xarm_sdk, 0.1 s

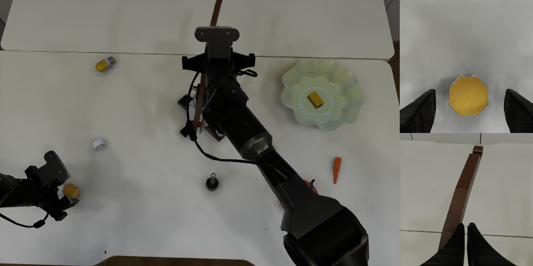R 563 -11 253, 90 12 -43, 13 -99 0, 0. L 259 322 37, 23 -26 -94, -72 -69 1, 58. Camera 106 -16 863, 38 3 -93, 9 -100 0
right.set_servo_cartesian([563.2, -11.3, 253.3, -179.6, -64.7, 7.0])
right.set_gripper_position(0)
left.set_servo_cartesian([258.9, 322.5, 37.3, 179.2, -20.3, -46.0])
left.set_gripper_position(492)

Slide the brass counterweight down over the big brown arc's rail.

right.set_servo_cartesian([563.3, -11.2, 253.1, -179.6, -64.7, 6.9])
left.set_servo_cartesian([262.7, 319.2, 28.9, 179.5, -20.3, -46.5])
left.set_gripper_position(495)
